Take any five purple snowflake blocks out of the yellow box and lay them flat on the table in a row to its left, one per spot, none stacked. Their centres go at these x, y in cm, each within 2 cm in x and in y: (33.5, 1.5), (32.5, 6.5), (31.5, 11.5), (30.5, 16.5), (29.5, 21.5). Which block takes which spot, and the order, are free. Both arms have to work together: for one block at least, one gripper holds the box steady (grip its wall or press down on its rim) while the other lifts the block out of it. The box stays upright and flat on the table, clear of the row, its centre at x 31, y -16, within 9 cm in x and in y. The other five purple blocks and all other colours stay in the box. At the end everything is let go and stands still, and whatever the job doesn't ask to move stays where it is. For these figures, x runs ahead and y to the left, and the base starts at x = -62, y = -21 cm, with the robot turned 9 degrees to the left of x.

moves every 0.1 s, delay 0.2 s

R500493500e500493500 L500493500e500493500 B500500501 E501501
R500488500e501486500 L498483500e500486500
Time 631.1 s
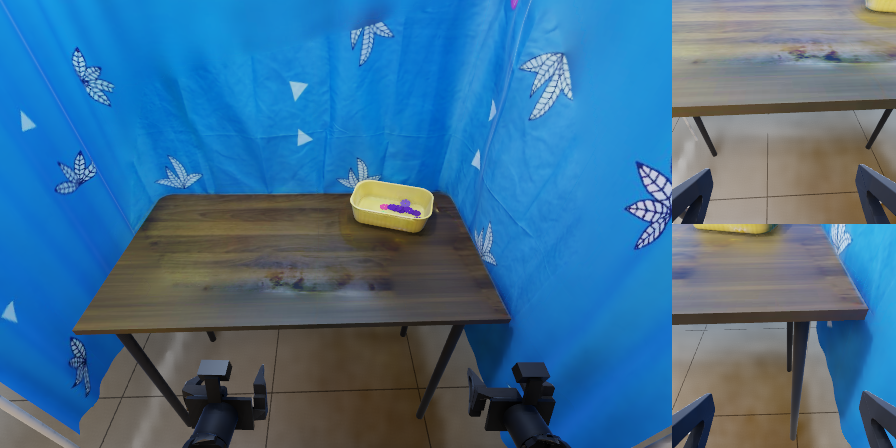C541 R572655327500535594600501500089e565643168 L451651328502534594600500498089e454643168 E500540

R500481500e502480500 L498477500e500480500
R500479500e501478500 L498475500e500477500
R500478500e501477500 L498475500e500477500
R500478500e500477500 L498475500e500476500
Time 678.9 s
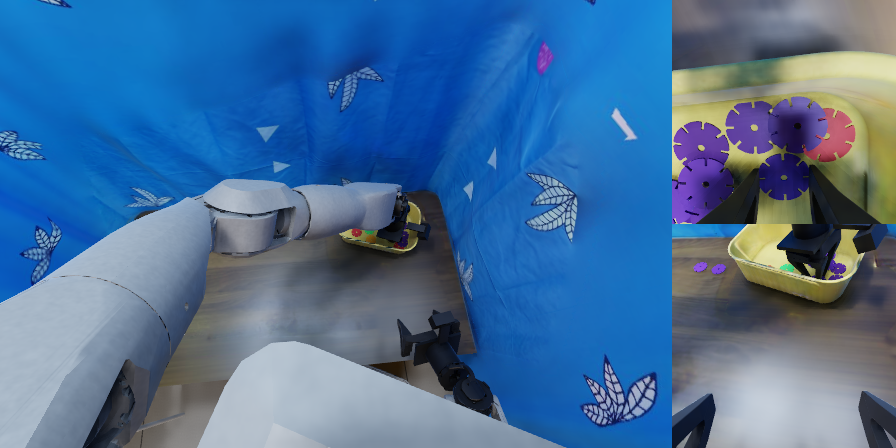C567 R550703277474557578597511524088e557631134 L547741342517598495466501406030e462623300 E520566

L499492498
L499481498
L498472503
L497461505
L498453509
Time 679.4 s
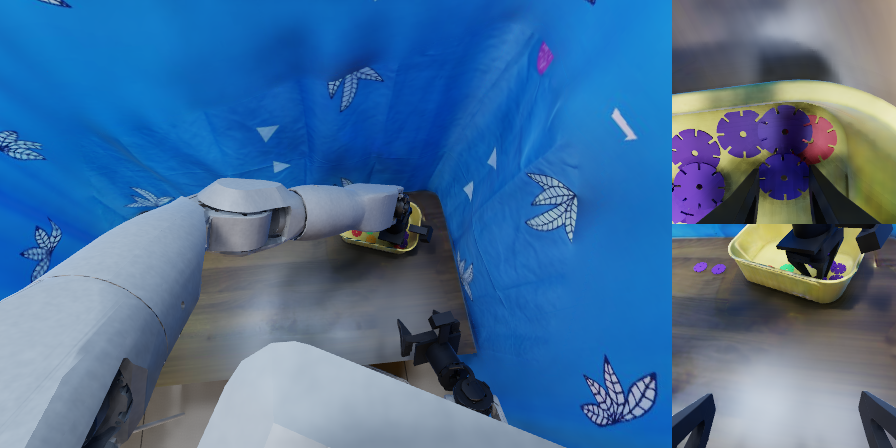C567 R550703277474557578597511524088e557631134 L548737338517598494464500407030e458622302 E520566

L500457508
L500464508
L499480505
L499490504
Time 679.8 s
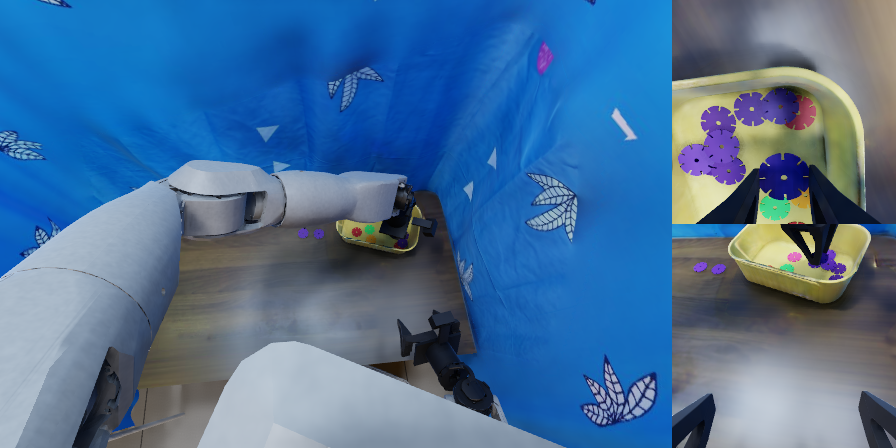C567 R550703277474557578597511524088e557631134 L547723340516599495464501407030e451618306 E520566

L499496503
L500497502
L499497502
L500498501
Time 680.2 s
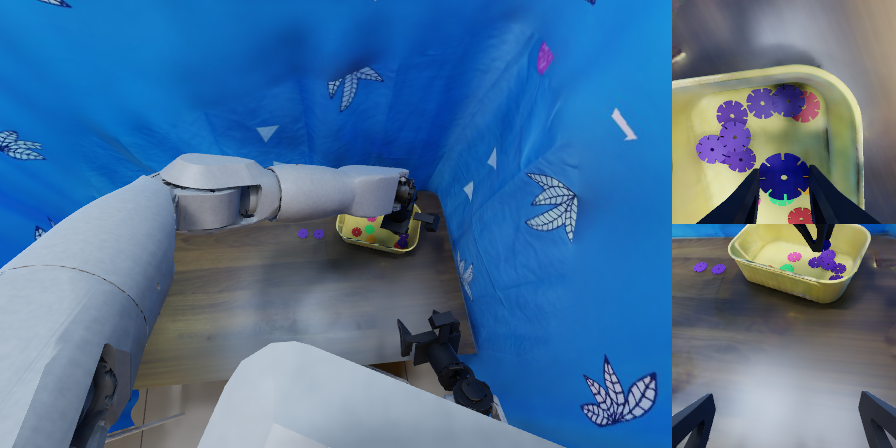C567 R550703277474557578597511524088e557631134 L547721341516599495464501407030e449616307 E520566

L499498501
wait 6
L493499500
L485499501
L464500502500492500500
L447500504500483500500
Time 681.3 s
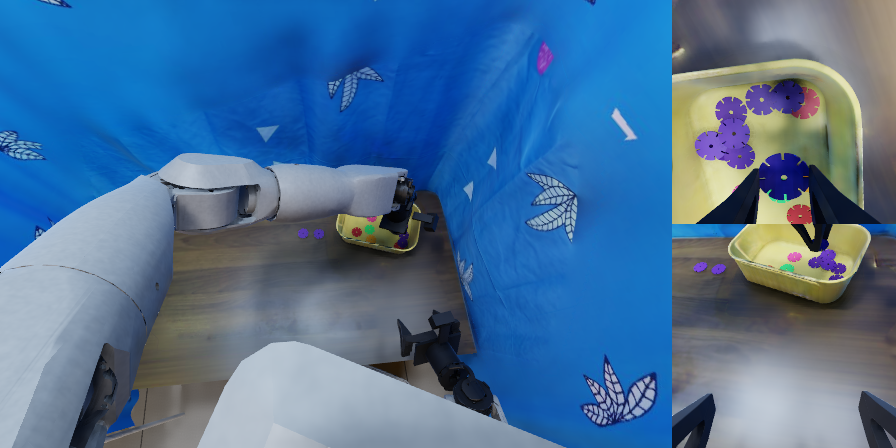C567 R550703277474557578597511524088e557631134 L545720341516599495464502407030e445616306 E520566

L432504501499474501500
L426508497499469502500
L430509493498467501500
L436507491498466500500e453515452
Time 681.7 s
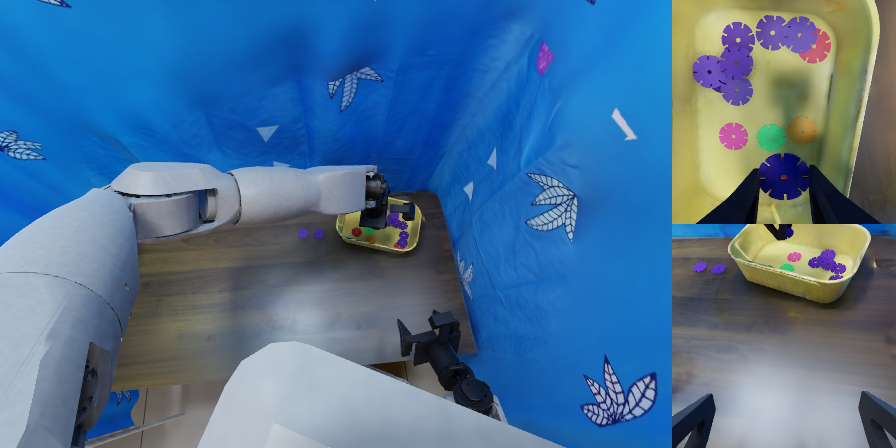C567 R550703277474557578597511524088e557631134 L525719345517598502495503400030e430618301 E520566

L438507491498463500500e459517447
L434507491498459500500e460515446
L424512492498455501500e459510447
L415515491498452501500e460510442
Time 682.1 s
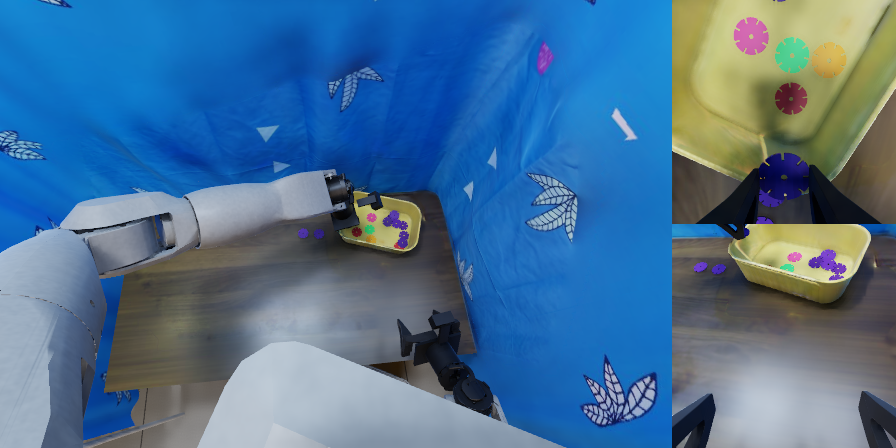C567 R550703277474557578597511524088e557631134 L509720346518598508531502405030e416622288 E520566

L407520492497454502500e462508443
L406522492497455502500e467506446
L407531490497462502500e470500457
L410539490498470502500e473496468
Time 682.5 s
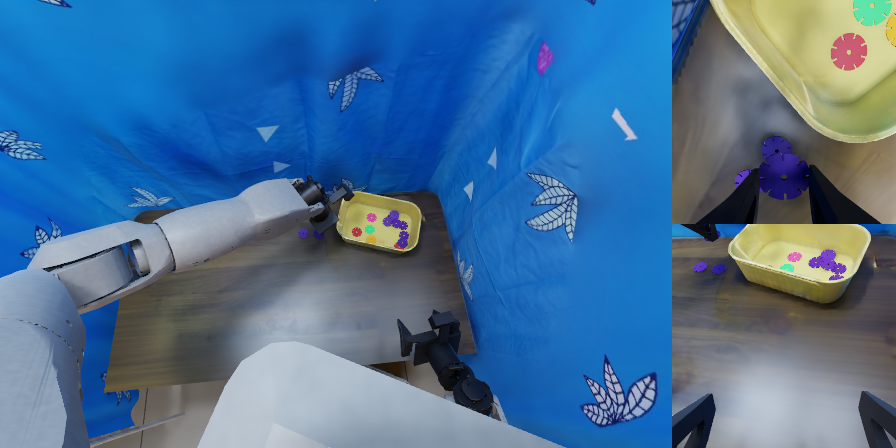C567 R550703277474557578597511524088e557631134 L489723347514598514567501425030e407624276 E520566

L432540490498482502500e483495483
L457535493499494504500
L491520497
L512509503
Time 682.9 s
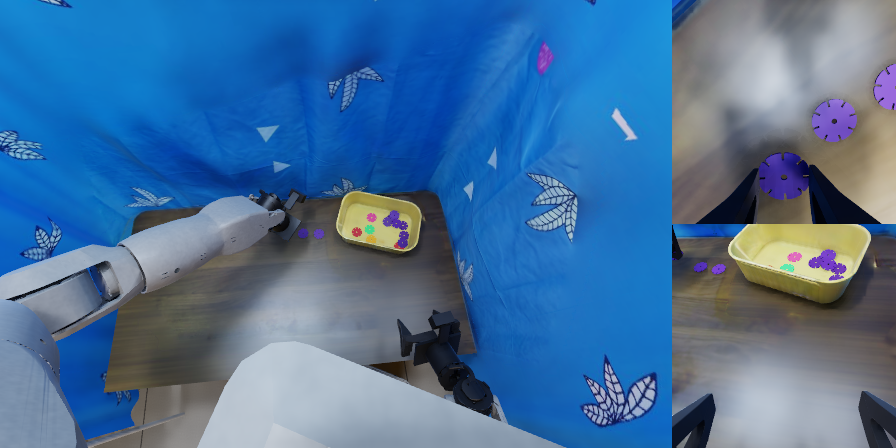C567 R550703278474557578597511524088e557631134 L460738344505599514584503447030e400625268 E520566

L510505504e506498510
L504504504e502495511
L500501503500500500517
L496498507501499500517
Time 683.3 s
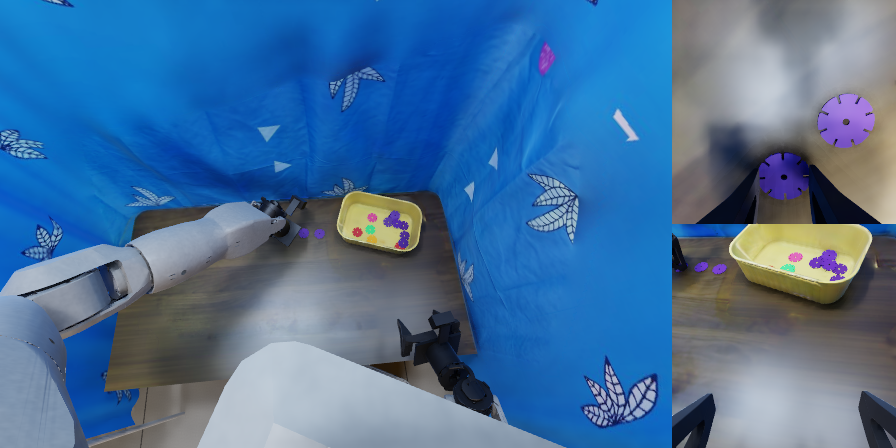C567 R548702276475557578597511523088e555630133 L465740342509599514583500444030e400624268 E520566

L497499503500499500512
hold
hold
hold
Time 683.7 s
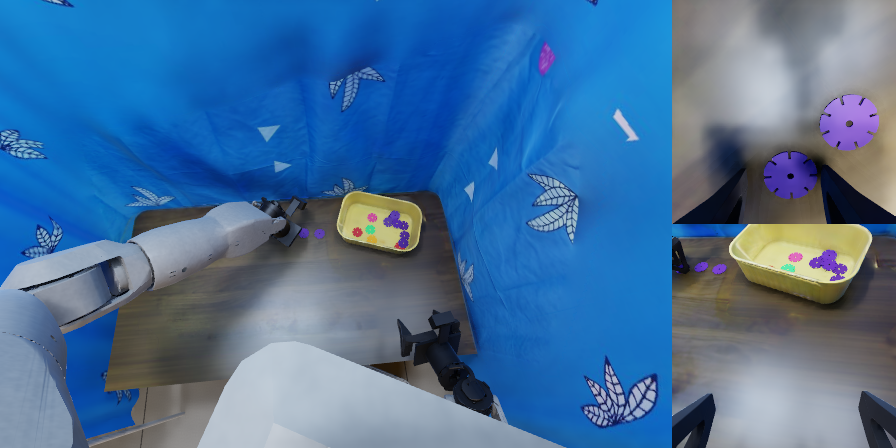C567 R548702276475557578597511523088e555630133 L464740343509599514583500445046e400623270 E520566

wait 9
L501492500500500500513
L502485501500500500513
L517472503502504499508
L533463505503508497500
L543466504504511495500e497488517
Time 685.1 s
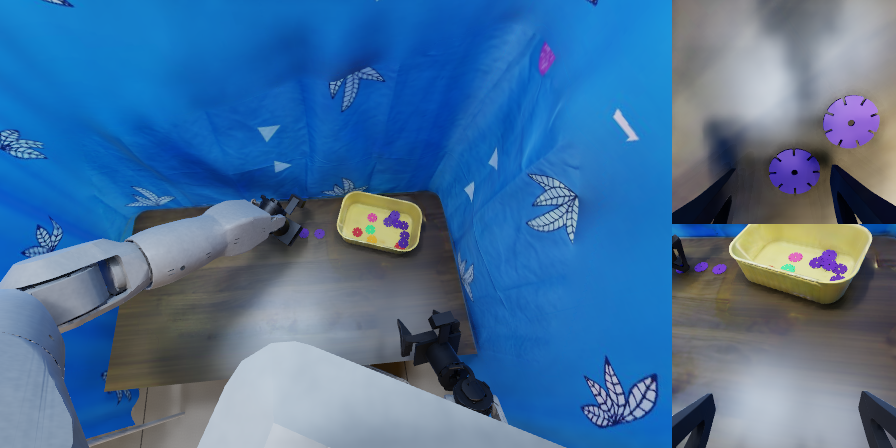C567 R548702276475557578597511523088e555630133 L465736345509598515583501445058e399622271 E520566

L544472507504511495500e501488521
L550474511505514494500
L554474514507516493500
L562476515509519492500
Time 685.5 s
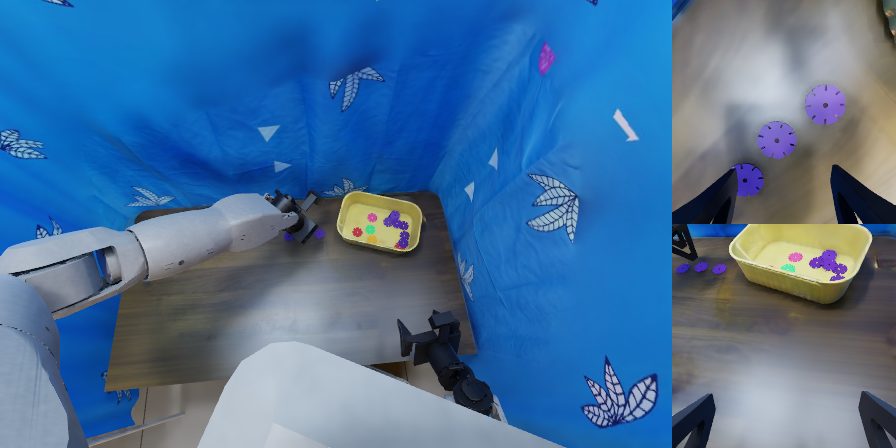C567 R548702276475557578597511523088e555630133 L480727344517597516574498432058e400619276 E520566

L570479512508521491500
L576485508507522491500
L577486511508521491500
L573489515508518492500
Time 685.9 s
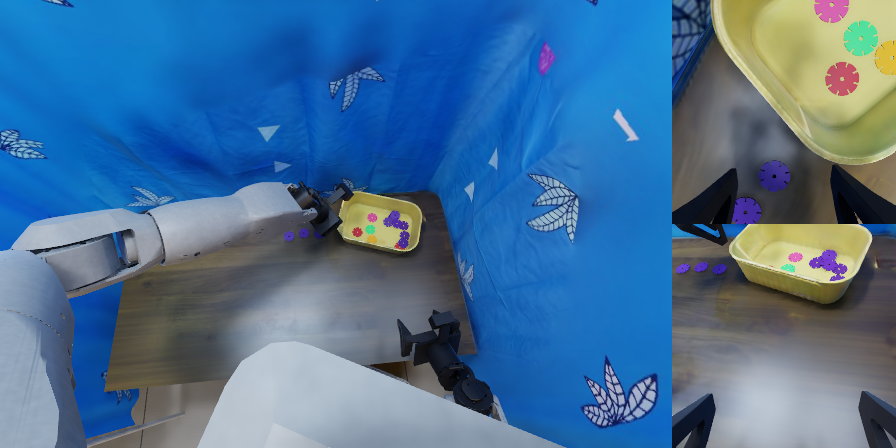C567 R548702276475557578597511523088e555630133 L505721347533592519551499414058e407619284 E520566

L573490514507517493500
L570496511505512495500
L568500509503507496500
L548507504501503498500
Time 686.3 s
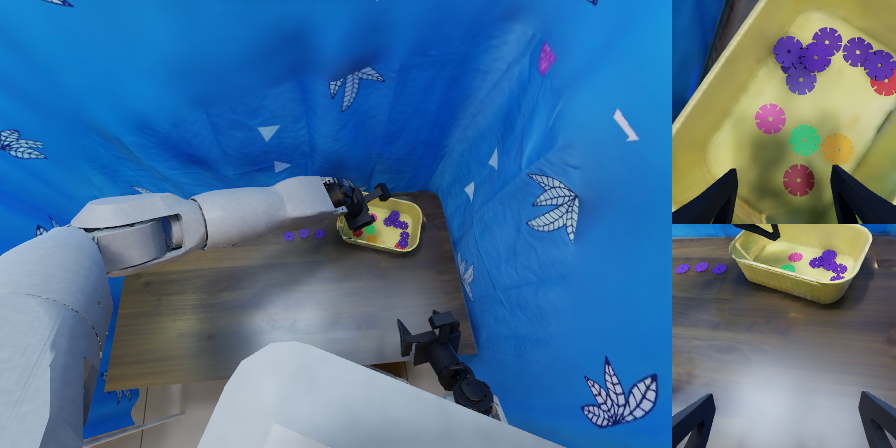C567 R548702276475557578597511523088e555630133 L530720352545588518531503405058e423621292 E520566

L529513499
L514519498
L500527499
L499523498
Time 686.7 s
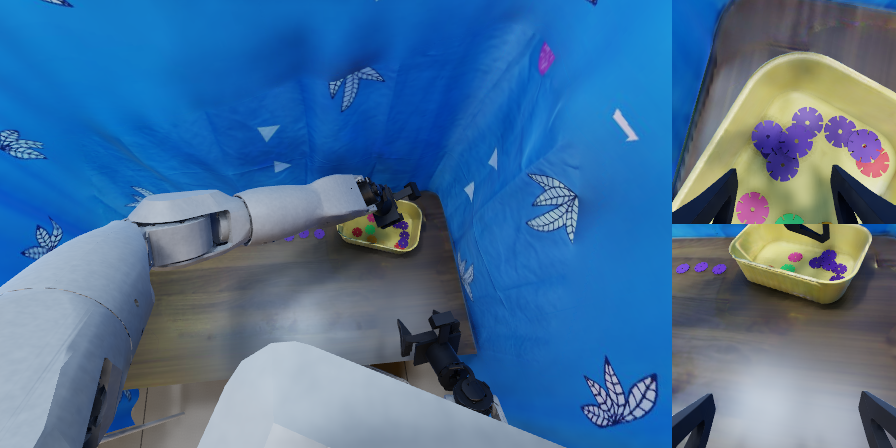C567 R548702276475557578597511523088e555630133 L545724354548586518529504404058e437624294 E520566

L502517496
L505510495e510506493
L507507494e509505493
L505504493
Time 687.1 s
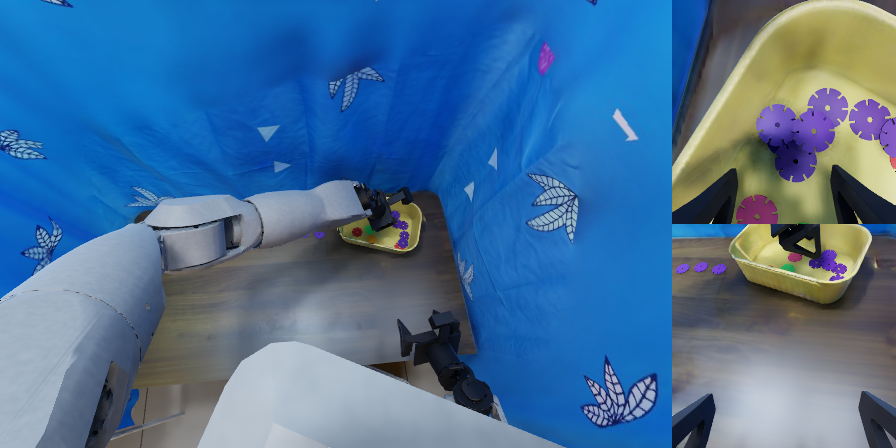C567 R548702276475557578597511523088e555630133 L542732355546587519529505404058e441626293 E520566

L503501497
L502498498
L501498498
L502498498
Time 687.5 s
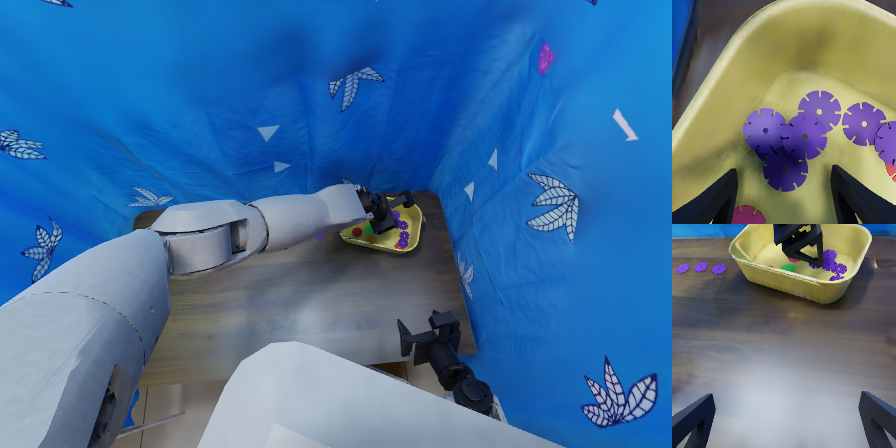C567 R548702276475557578597511523088e555630133 L543734354547587518529504404058e443627291 E520566

L503498498
L502498498
L502498498
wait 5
L500501502500500500495
L499503503500500499495
L501505503
L499508503
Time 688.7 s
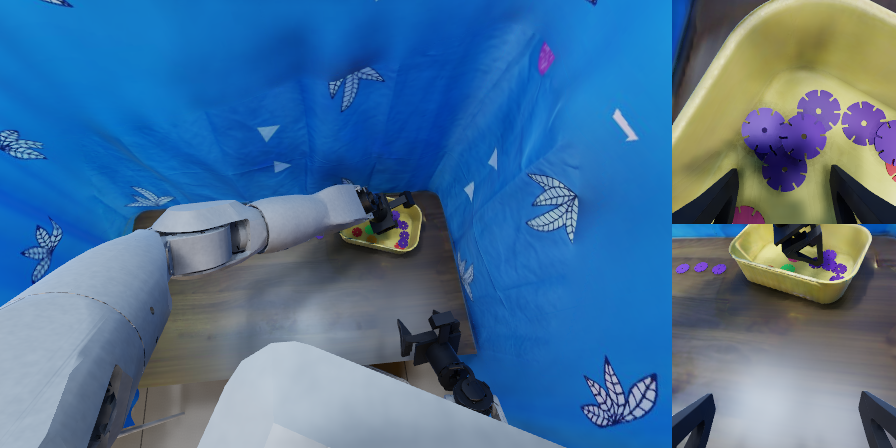C567 R548702276475557578597511523088e555630133 L543734354548586518529504404053e444627291 E520566

L499508502
L501506500
L501505500
L500505501
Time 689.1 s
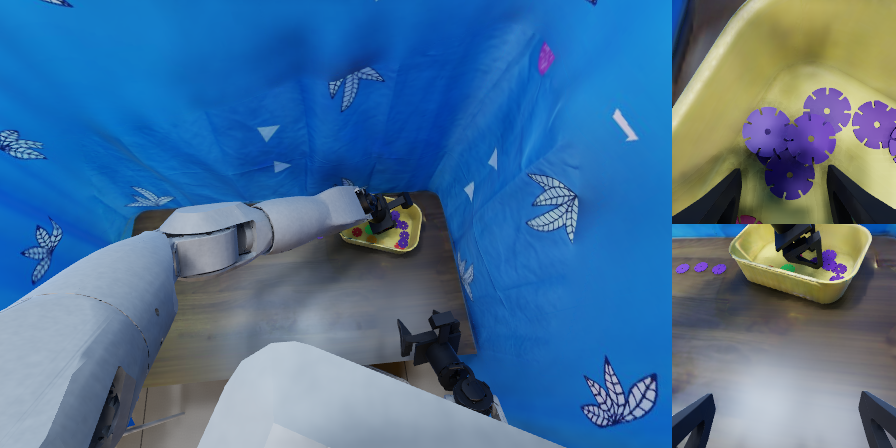C567 R548702276475557578597511523088e555630133 L543737355548586518529504404053e446628291 E520566

L500503501500500501473
L500500501500500501473
L500499500500500501485
hold
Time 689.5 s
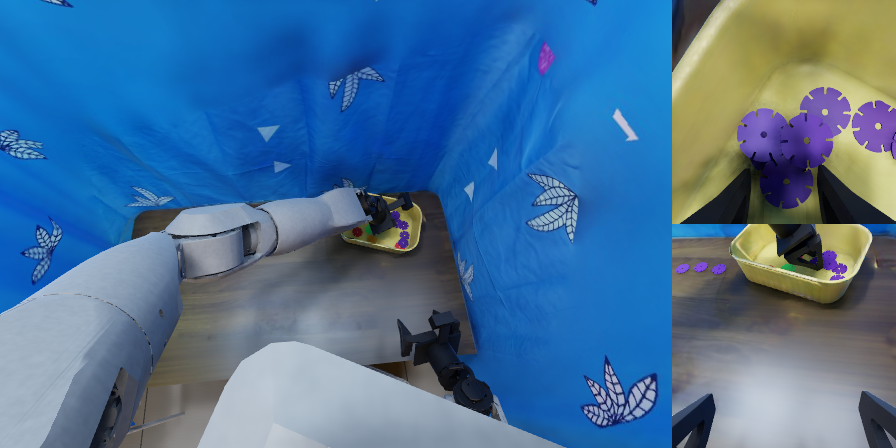C567 R548702276475557578597511523088e555630133 L543739355548586518529504404030e448628290 E520566

hold
hold
L499495500500500500506
L499491500
L498481501
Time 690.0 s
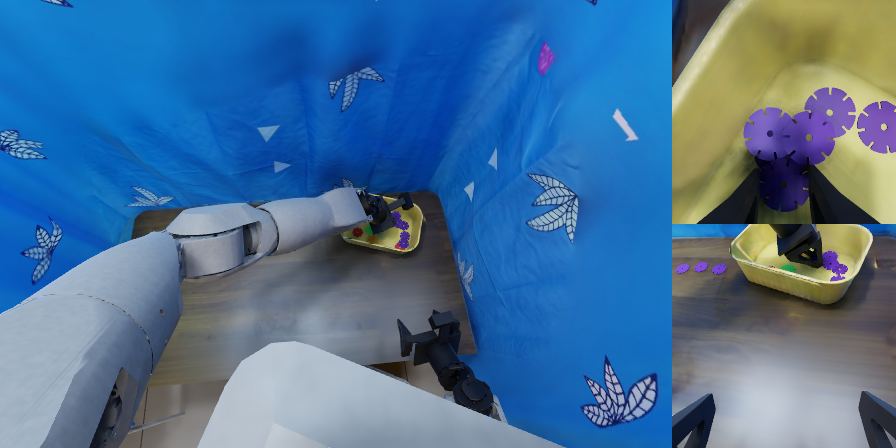C567 R548702276475557578597511523088e555630133 L543739355547586518529504404030e447628291 E520566

L499472502
L497462504
L496455505
L498459505
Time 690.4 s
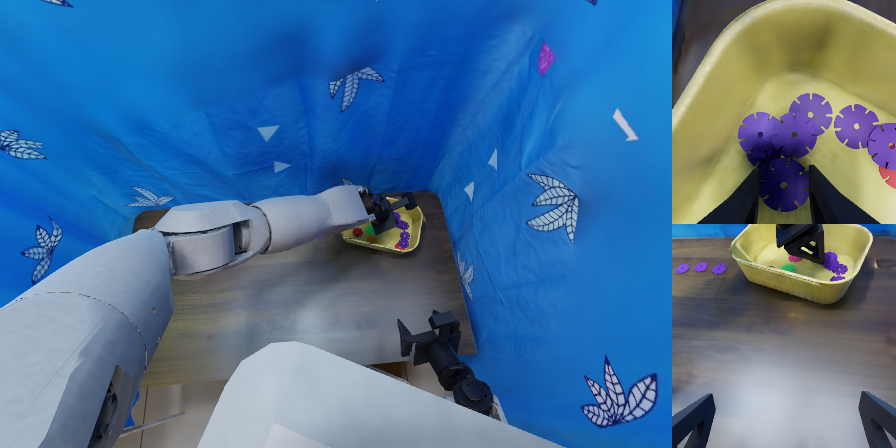C567 R548702276475557578597511523088e555630133 L544731352546587517527504404030e442627292 E520566

L497467504e482494500
L498482503e491498498
L498491504
hold
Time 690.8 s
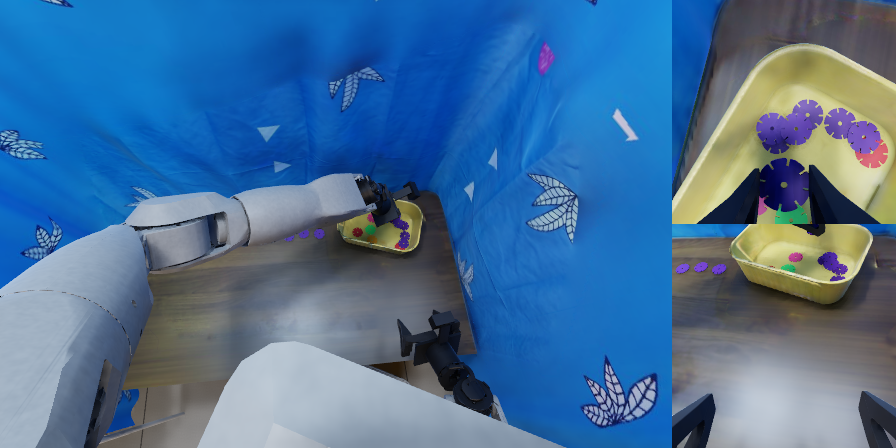C567 R548702276475557578597511523088e555630133 L543718355547586518529504404030e435624293 E520566

hold
hold
L500498501
hold
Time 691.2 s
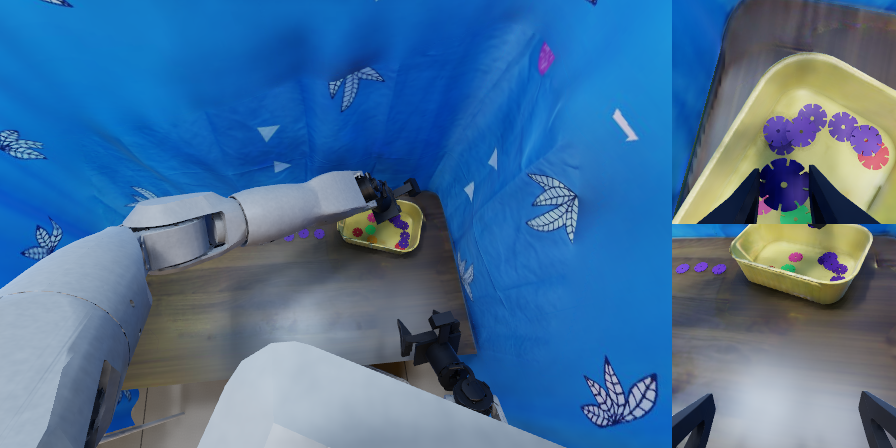C567 R548702276475557578597511523088e555630133 L543718354547586518529504404030e433624293 E520566

L500498501
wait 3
L493499499
L486499498
L465500496
L449501494500498501500
L433503492499496501500
L426504492499495501500
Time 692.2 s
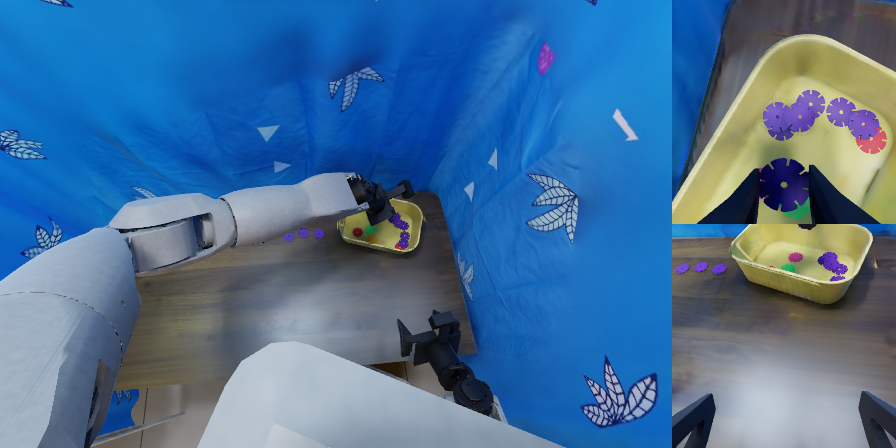C567 R548702276475557578597511523088e555630133 L535718352548586518528504404030e425622291 E520566

L424504491500495501500
L426503490500495501500
L428505490499495501500e454484475
L428506490499494501500e459484474
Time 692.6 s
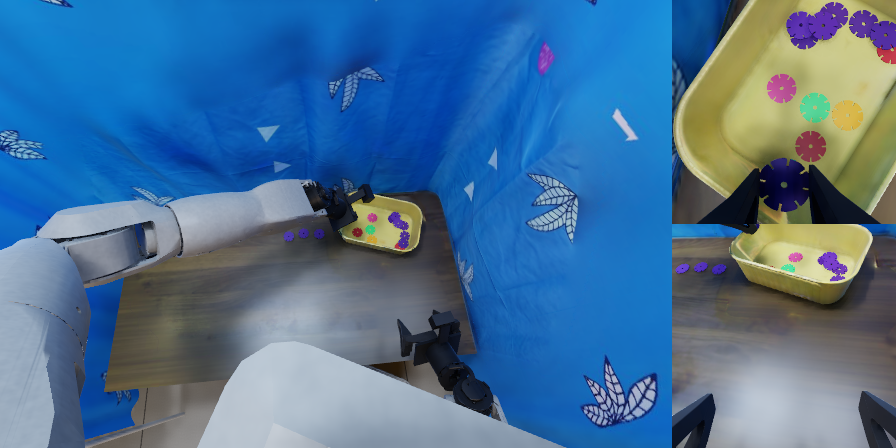C567 R548702276475557578597511523088e555630133 L507719350547586521534504406030e405617284 E520566

L428510488499494501500
L428514484499496501500
L428516485499496501500
L430514489499496501500
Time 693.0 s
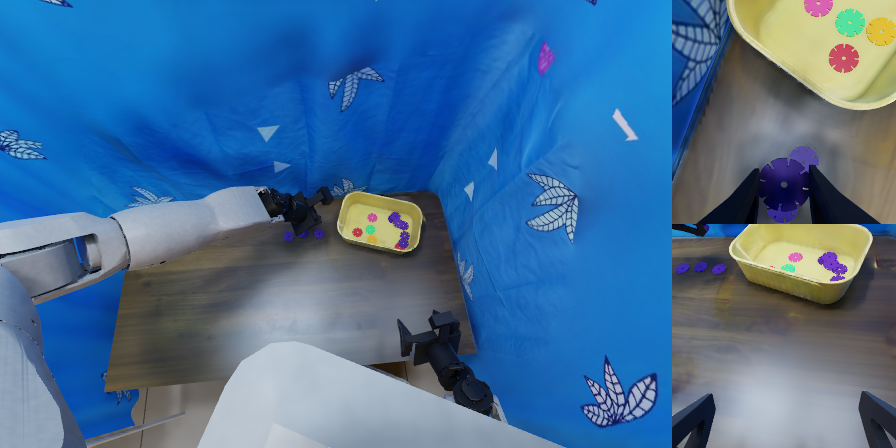C567 R548702276475557578597511523088e555630133 L481722347546586524541504409030e390611277 E520566

L434519493500496502500
L439524495500497502500
L460525495
L481524496e507511492
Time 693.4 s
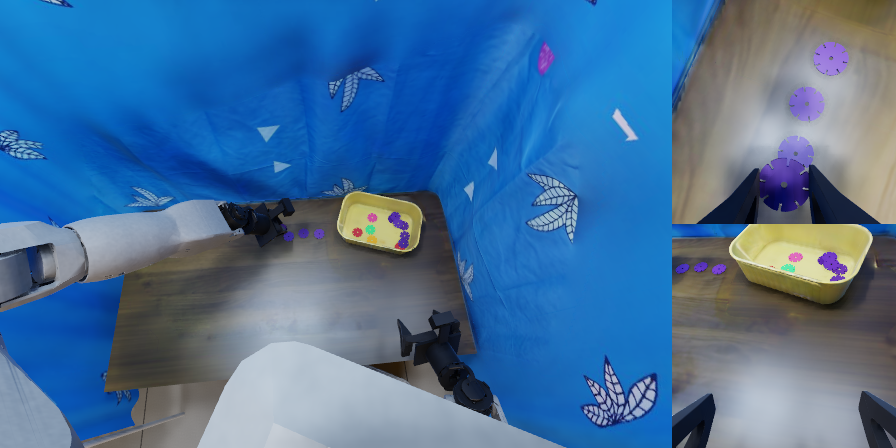C567 R548702276475557578597511523088e555630133 L456729344543586526544505411030e382606272 E520566

L497518499e511514494
L507515497
L505510497
L502506499
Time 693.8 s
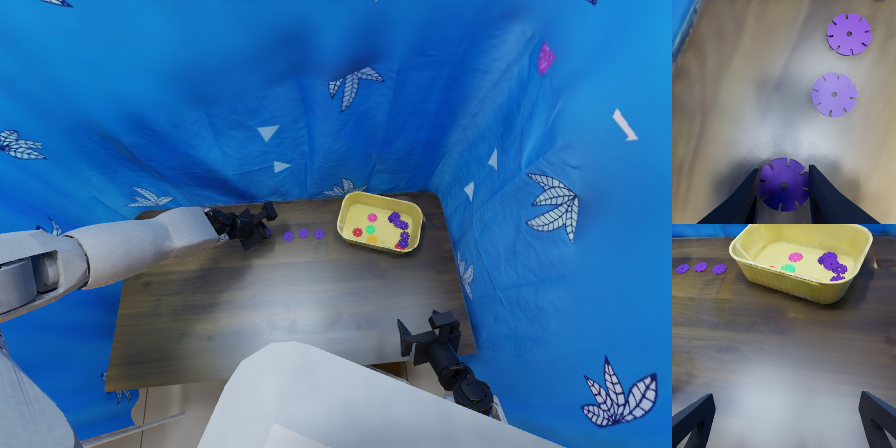C567 R548702276475557578597511523088e555630133 L451736344543586526546504411030e384609270 E520566

L500503501500500500519
L500501501500500500519
L499500501500500500514
hold
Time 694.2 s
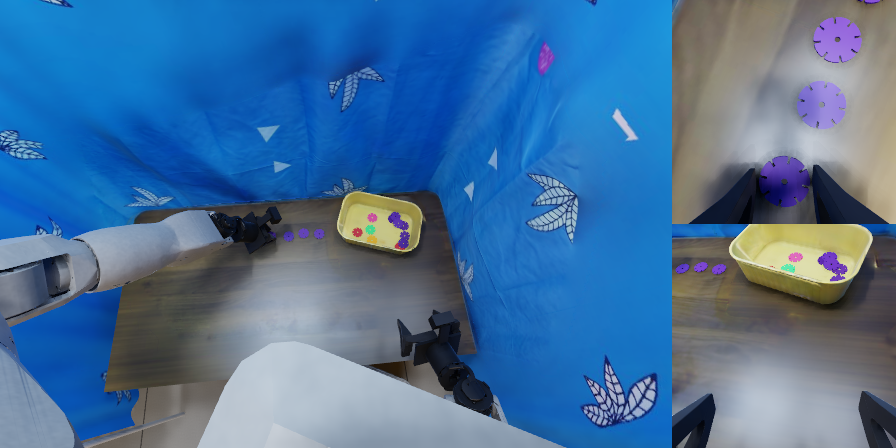C567 R548702276475557578597511523088e555630133 L451738343543586526546504411046e385611269 E520566

hold
hold
hold
hold
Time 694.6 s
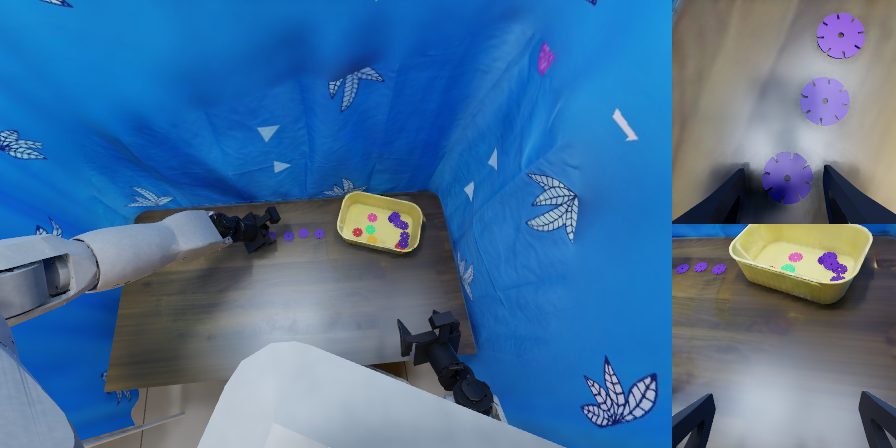C567 R548702276475557578597511523088e555630133 L451739343543586526546504411048e385611269 E520566

hold
L502492500500500500505
L504485500500500500505
L521475502500498500500
L534468505500496500500
L553468507500492499500
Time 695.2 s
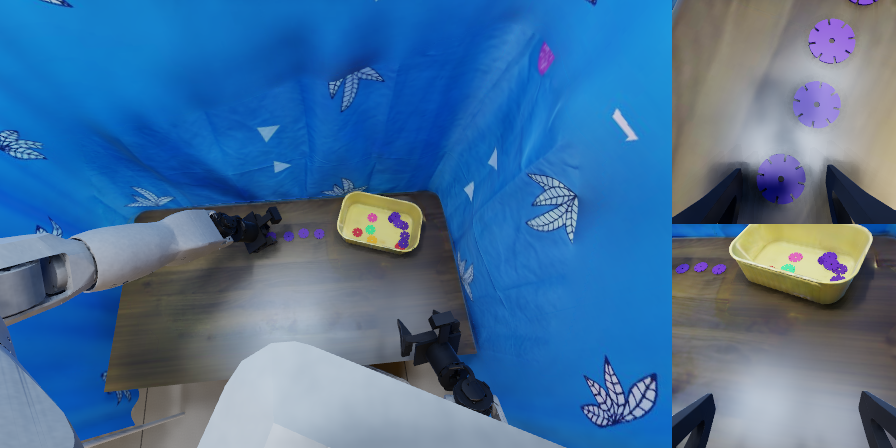C567 R548702276475557578597511523088e555630133 L453735343542587525546504411052e385610270 E520566

L564472508501490498500
L573478504500489498500
L577480503499487497500
L576482504499486497500e540537490
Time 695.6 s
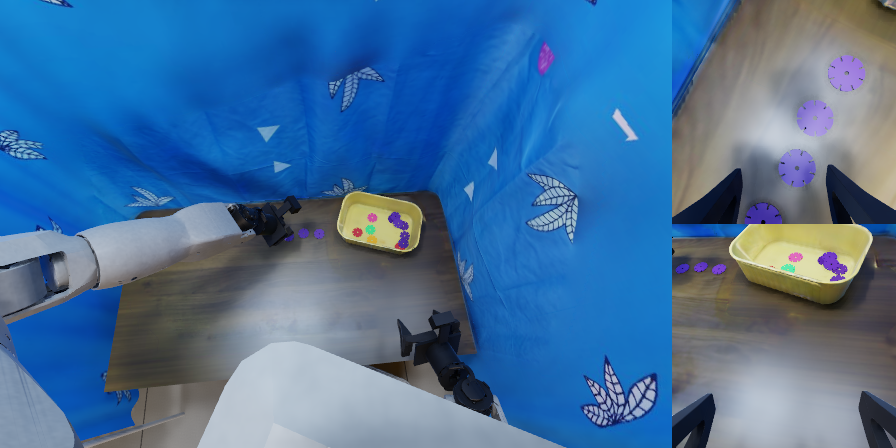C567 R548702276475557578597511523088e555630133 L472726345537587532557506418052e388613270 E520566

L575483506500486498500e548540487
L576488505500484498500
L580493500499484498500e566541488
L586495498498484498500e575539490
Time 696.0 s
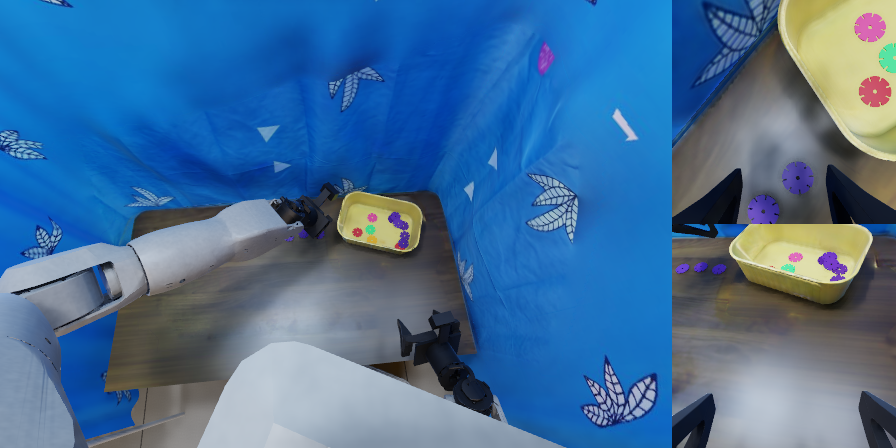C567 R548702276475557578597511523088e555630133 L496719351531586541572507431052e403625267 E520566

L590494503499483498500e585536492
L593493508499483499500e592531496
L599490512499484498500e600526500
L603494511499488498500e602519506
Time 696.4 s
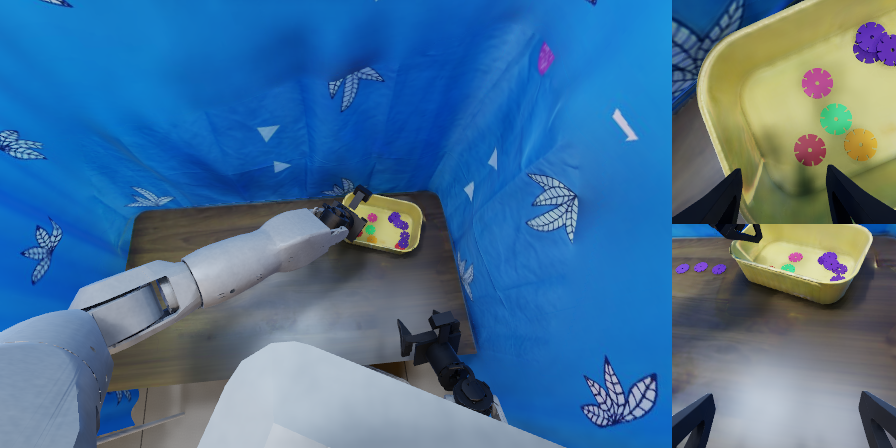C567 R548702276475557578597511523088e555630133 L517720349525587543581505442052e422636264 E520566

L604500508499491498500e603512509
L586507506499494499500e586505510
L568512505499496499500e570500511
L545519503e550498508
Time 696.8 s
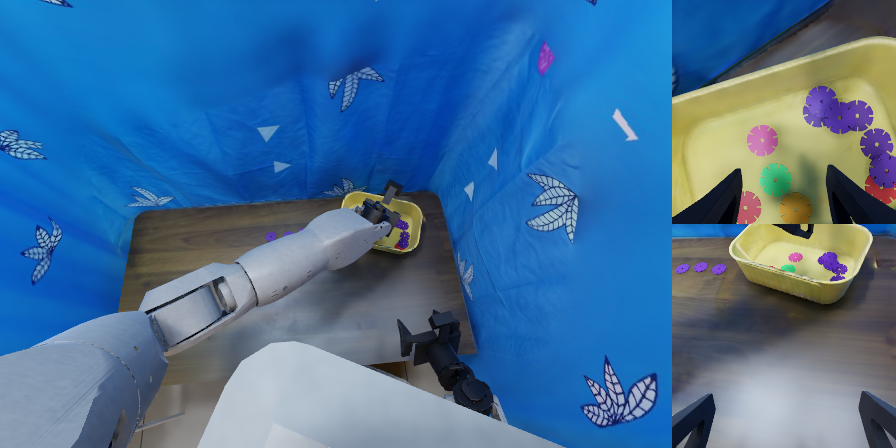C567 R548702276475557578597511523088e555630133 L539721352521587545587504451052e444640265 E520566

L522523501
L503519502
L491520502
L495512503
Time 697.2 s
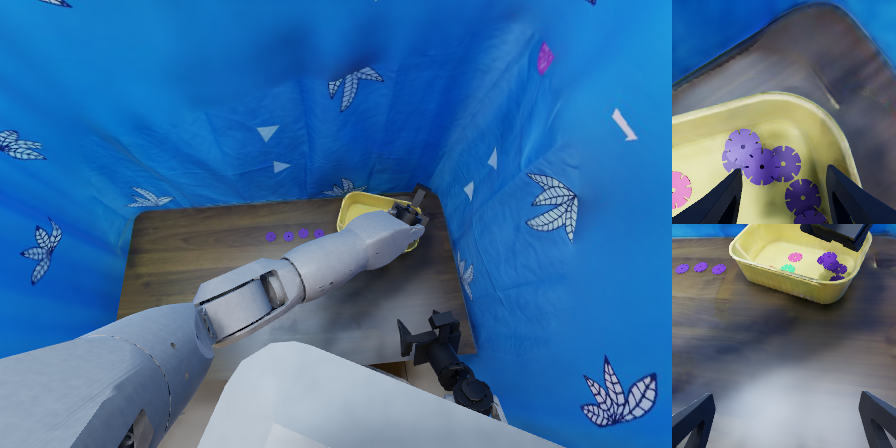C567 R550703277475557578597511524088e557631134 L555730352523586545587502451052e462642268 E520566

L500507502
L502500502
L505496501
L504496501
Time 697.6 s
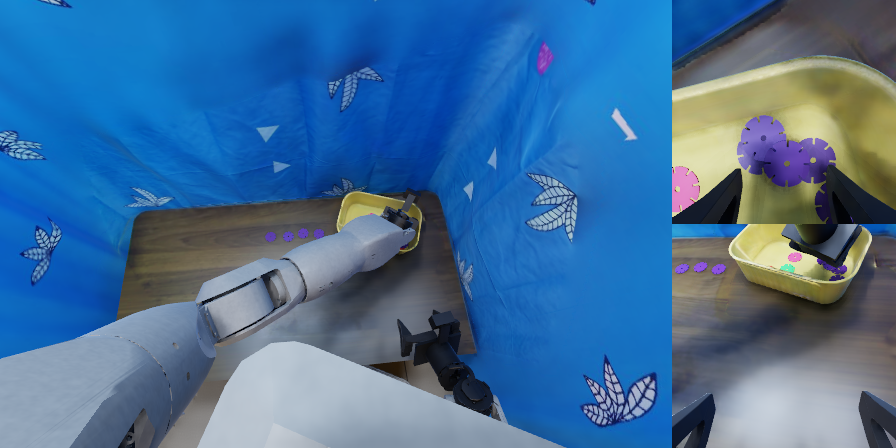C567 R550703277474557578597511524088e557631134 L551736353520587545588504453052e462642268 E520566

L502497501
L503496501
L502497501
L501498500
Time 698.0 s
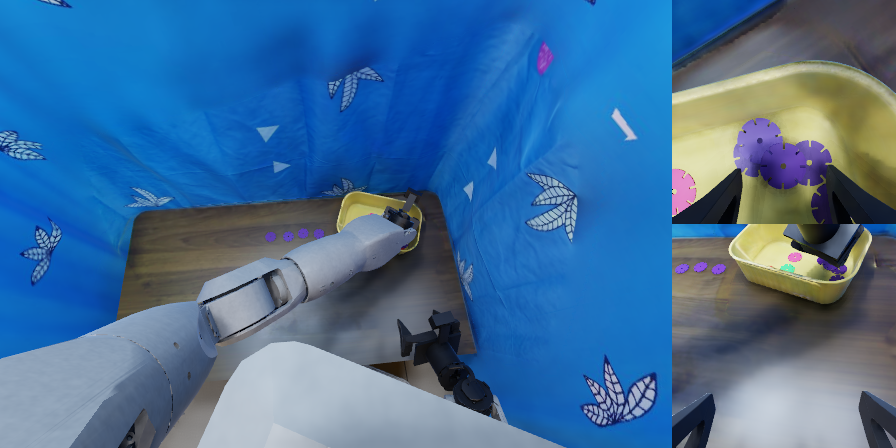C567 R550703277474557578597511524088e557631134 L552735353521587545588503453052e463642269 E520566

L501498500
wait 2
L497501504500500500506
L494503507501500500506
L494505506
L496506503
L498508500
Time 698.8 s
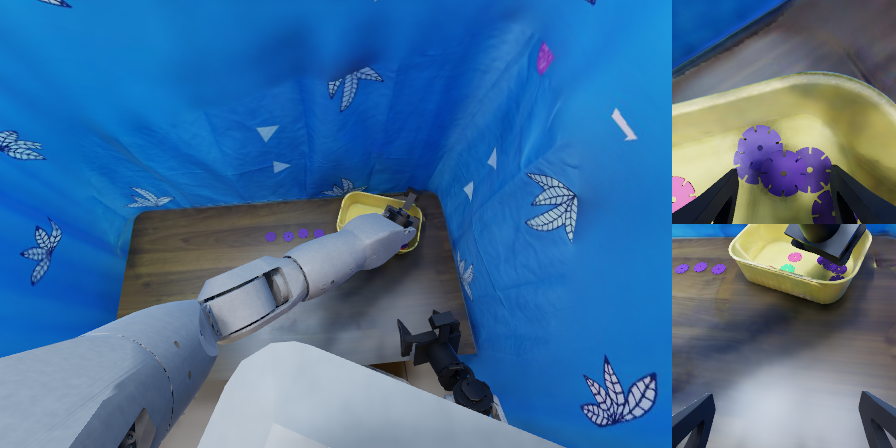C567 R550703277474557578597511524088e557631134 L552736355521586546588503453057e464641269 E520566

L499507500
L500506499
L500505500
L499503500500500501469
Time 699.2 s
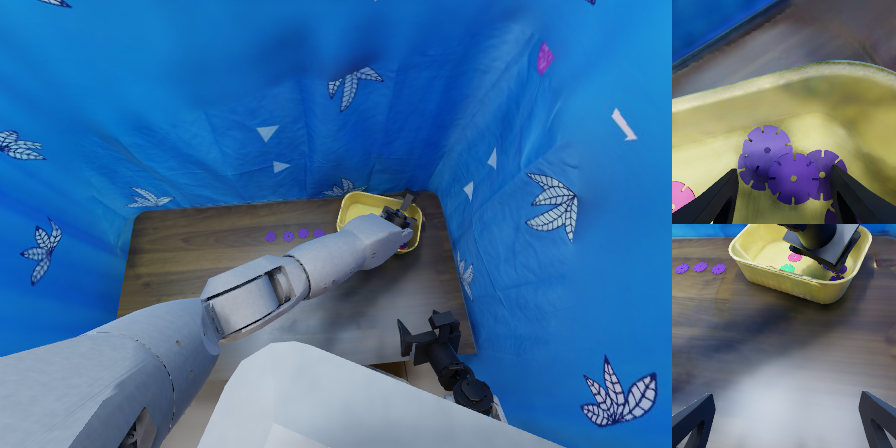C567 R550703277474557578597511524088e557631134 L551739355521586546588504453057e465641270 E520566

L499501500500500501469
L499500500499500500481
hold
L497500500
